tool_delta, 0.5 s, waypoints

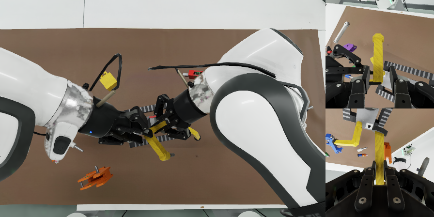R -15 483 0, -61 70 -38, 52 -1 -85, 17. L -47 434 -21, 63 71 -31, -75 48 -45, 34. Camera 748, 0 99 11, 100 0 0

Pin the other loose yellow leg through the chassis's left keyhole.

R500500500500500500483 L499499517503498501501
